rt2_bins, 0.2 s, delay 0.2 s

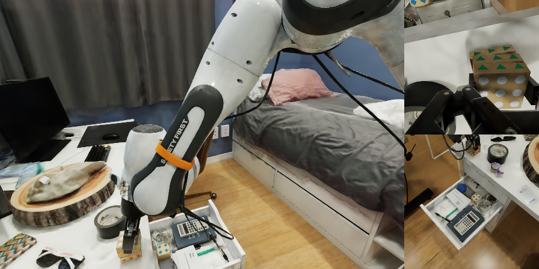R 442 468 44, 7 25 -97, -96 28 0, 57. Camera -15 442 526, 85 -38 -37, -42 -91 -3

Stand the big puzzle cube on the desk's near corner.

0 128 128 129 127 129 128 61
